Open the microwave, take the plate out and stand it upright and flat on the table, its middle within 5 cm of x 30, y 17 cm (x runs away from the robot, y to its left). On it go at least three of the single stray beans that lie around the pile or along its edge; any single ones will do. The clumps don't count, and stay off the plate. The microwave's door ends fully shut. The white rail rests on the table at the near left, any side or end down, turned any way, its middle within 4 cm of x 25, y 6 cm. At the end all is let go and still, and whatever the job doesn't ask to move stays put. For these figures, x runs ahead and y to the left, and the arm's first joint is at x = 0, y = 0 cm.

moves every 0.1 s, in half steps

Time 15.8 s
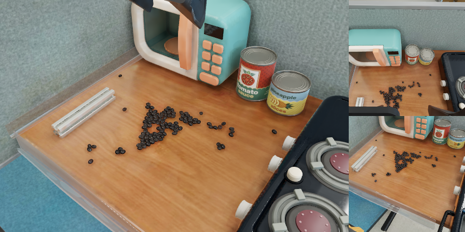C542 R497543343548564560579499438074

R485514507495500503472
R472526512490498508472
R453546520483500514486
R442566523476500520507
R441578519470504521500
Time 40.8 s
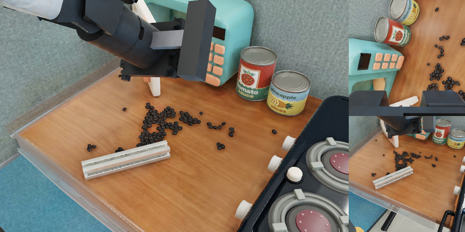C542 R492578367551567554482569430012

R550508561558514524500
R543508566556514523500
R519502576546508514500
R501496578535506509500
R489486560527504502500
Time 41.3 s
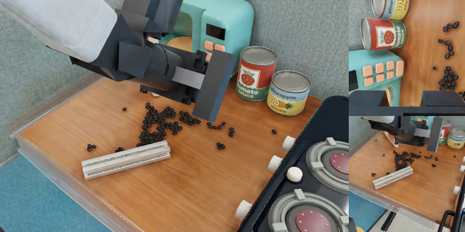C542 R496585375547562563468578447012

R481480545520504500500
R484476530516506499500
R485484518512508497500
R488488509508508498500
R483486508508508498500
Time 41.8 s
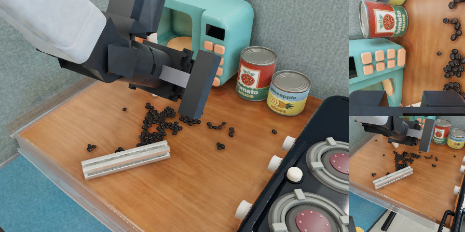C542 R492585378546560565468580450012

R477482509510506498500
R471480508510504498500
R470478511510502498500
R470476513510504498500
R472472514510504498500
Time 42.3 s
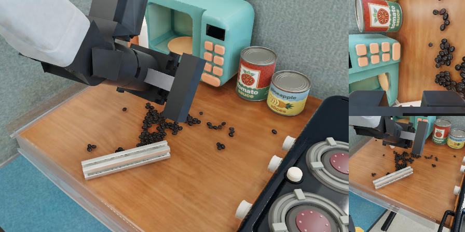C542 R487586377548560564468580449012

R469472517512502499500
R465472518512500499500
R462472521513500501500
R460470521513500501500
R460470523513498501500
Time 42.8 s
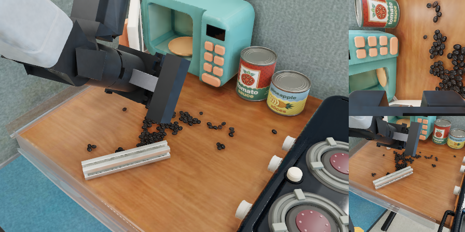C542 R482587377550560563468580449012

R459470527513498501500
R462470531515498503500
R489472552518496500500
R516474572524494499500
R537476592528492496500
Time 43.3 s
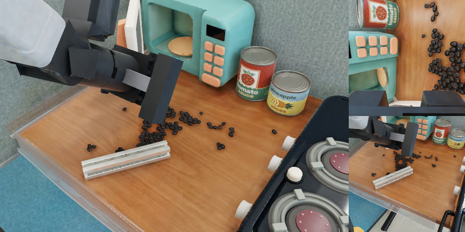C542 R485587377555558560467581452012

R547476611529490494500
R522478620527478494500
R475480610524466499500
R448488608521458502500
R433492605517454504500
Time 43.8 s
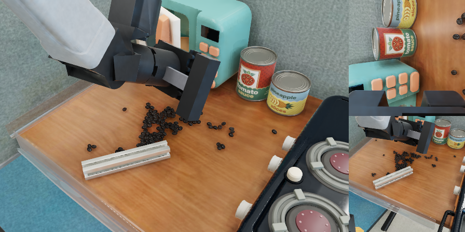C542 R503586383568548556468587463013

R429496606515452505500
R417498600511450506500
R409502598510450506500
R409504600510450506500
R500500500500500500500
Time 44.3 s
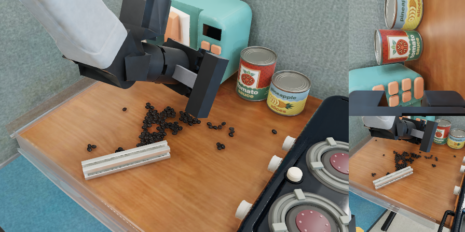C542 R507586386569547556468588465013

R500500500
R488498490
R487494495
R490486500
R495476505
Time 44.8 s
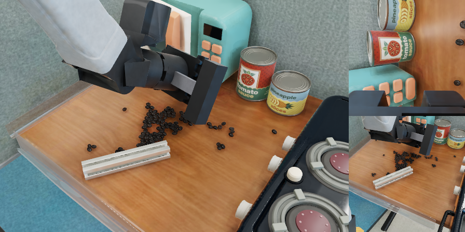C542 R506589384568549555467587463013

R495474507505498497500
R495474507
R495480507
R497488505
R498496502
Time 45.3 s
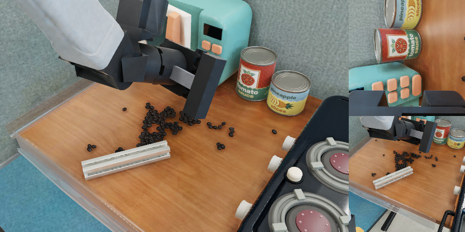C542 R505586385568547556469588465013

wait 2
R495498507
R488498513
R481498506500498502500
R476498501501494504500
R467498497501490504500
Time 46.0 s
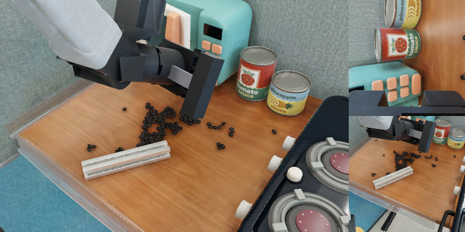C542 R504586384568547556469588464013

R462498494501486506500
R459498492501484506500
R460496494504484507500
R458496495504482507500
R460494494504482507500
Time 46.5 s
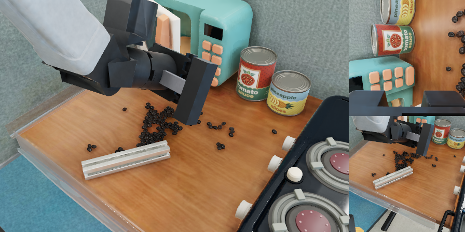C542 R500586381564549559468587462013

R460494494503480505500
R460494496503480505500
R460492496504480507500
R462492496504480507500
R466492495504480507500
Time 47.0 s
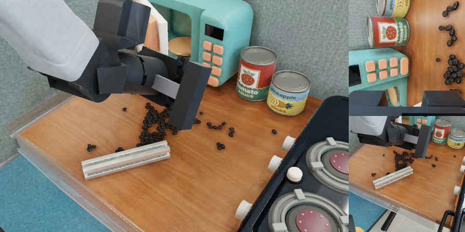C542 R494586378558551564469586459013

R472490494506482507500
R481490498505486505500
R493490497505490503500
R503492497505494503500
R509492494505494503500
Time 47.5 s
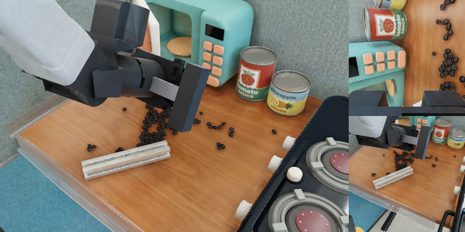C542 R491586377552552567470585457013

R512492491504496501500
R512492491
R513496493
R511500494
R511502494
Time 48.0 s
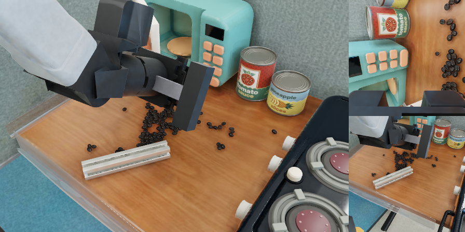C542 R491585376550551569471586458013

R513502493
R513502493
R511500495
R506500499
hold
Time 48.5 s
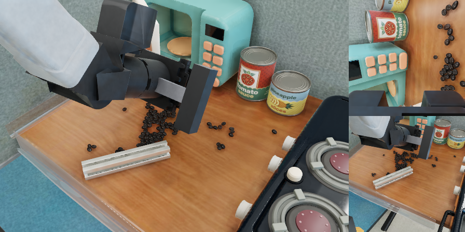C542 R492585376551552569470586458013

hold
hold
R519496514500500502500
R535494527
R527492537498498502500
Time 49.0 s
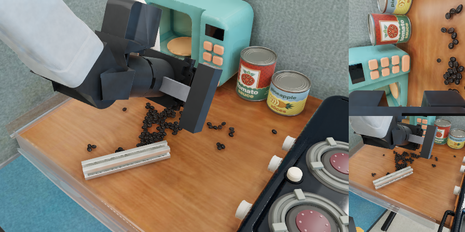C542 R495583377552550569470587460013

R508496545
R480508531493496506500
R467522516490498508500
R457528509488498509500
R460526503490502508500
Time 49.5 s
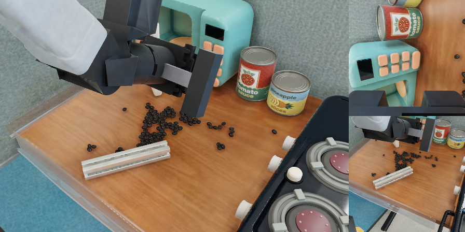C542 R494581381552548571472588461013

R458524497490502508500
R448522495492500508500
R439522495492498508500
R438522497492496508500
R439520501492496508500
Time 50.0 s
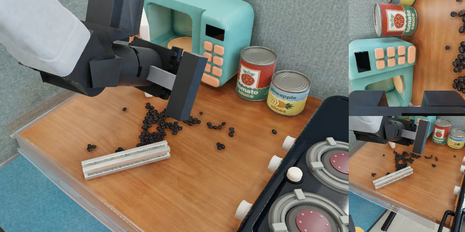C542 R490582380553549569471587461013

R439520503492496508500
R441516503493496508500
R447512501493498508500
R452510498495502507500
R458508497495504505500
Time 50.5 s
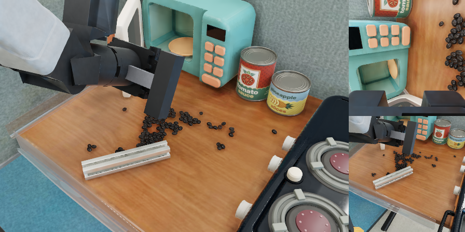C542 R480583381549550571471586459013

R462508494495506505500
R464510496495506503500
R484510485495506503500
R503510477495506503500
R518510469495508503500
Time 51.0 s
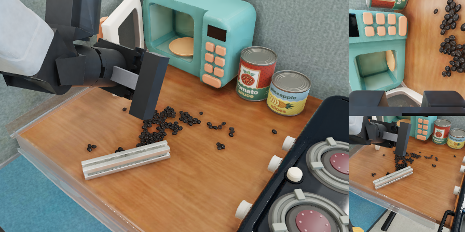C542 R475583380549551571471586458013

R522508471495506503500
R532508495496504501500
R537508519500502500500
R541508548502498498500
R551504573505498495500
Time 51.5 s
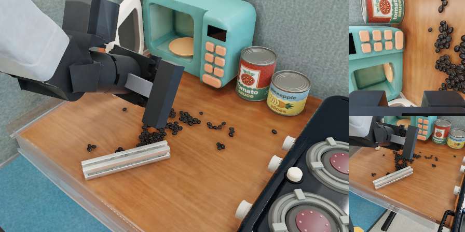C542 R483586380551552568469585458013

R544492572509496494500
R544482572513496493500
R541486567511496494500
R539494565509498494500
R525496548505498497500
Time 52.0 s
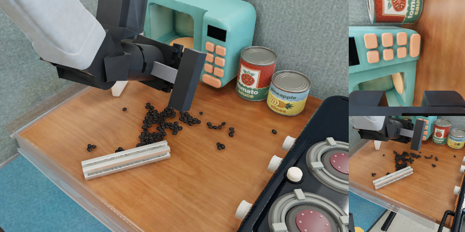C542 R491585391553547571472588462013

R517500541
R515504540
R518508543
R516508535
R513508530
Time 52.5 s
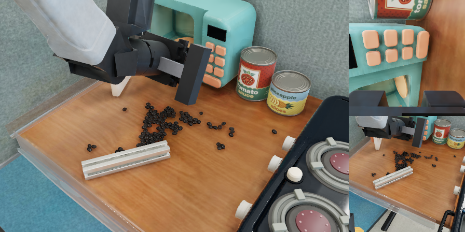C542 R493586395552546572473589463013

R512510528
R511512532
R511512532
R511512532
R508508527
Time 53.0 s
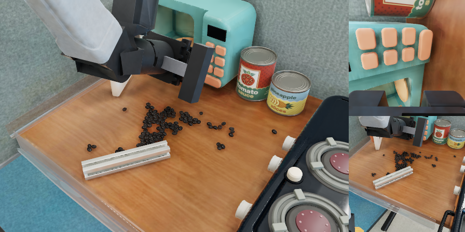C542 R494587398552546572473589463013

R507508521
R504506518
R504506518
R504506518
R504506518
R503506514
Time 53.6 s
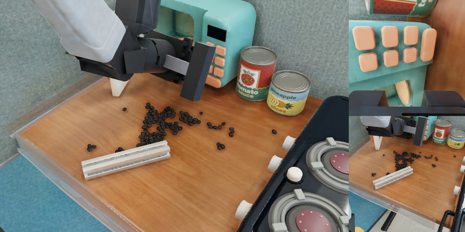C542 R495587400552546572473589463013

R499504506
R498504502
hold
hold
hold
R498504498
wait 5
R507508503
R515514505498502500500
R517516511
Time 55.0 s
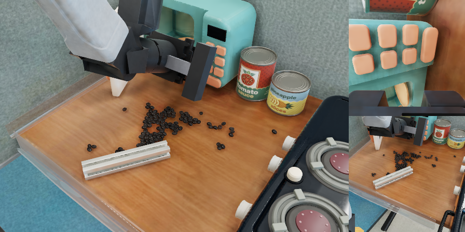C542 R496589402552546572473589463013

R515512511
R513508513
R513506513
R512504510
R509502502
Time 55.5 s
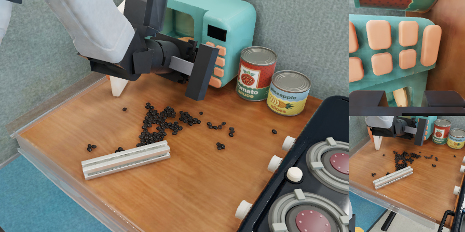C542 R497591404552546572473589463013

R506502499
R506500499
R508500498500502498487
R508502498500502498487
R506500499
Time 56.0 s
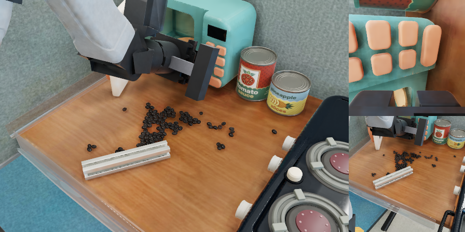C542 R497591404552546572473589463004

R506500499
R504500499
R501482494
R498466490
R498466490
R498468490
R498468490
R496468493
R496468493
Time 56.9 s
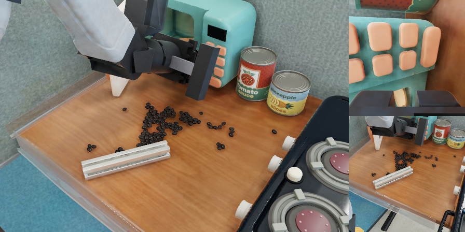C542 R497591404552547571473588462004

R496468493
R497470495
R497480497
R497498495
R497512495
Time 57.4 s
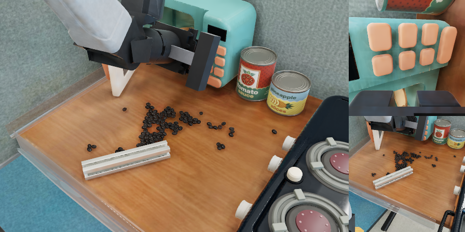C542 R497585404553545572474590464004

R497514495
R497514495
R497510497
R498508498
hold
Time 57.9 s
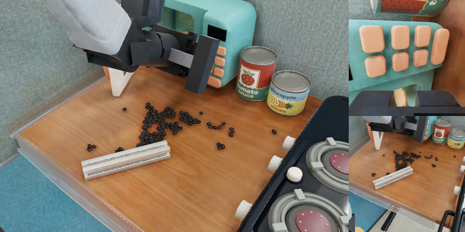C542 R497586403553546571473589463004

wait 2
R486500483
R472498465500498502497
R460490447
R456468448508496498497
R461462443510498498497
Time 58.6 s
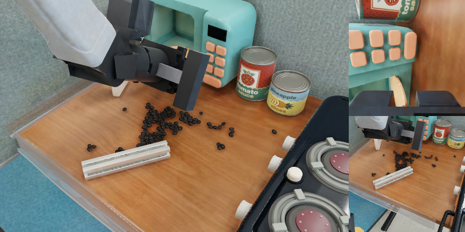C542 R491590392552551569471586458004

R464462440510498498497
R474462455512498497497
R480460453512498497497
R481460449512498497497
R480464439508498500497
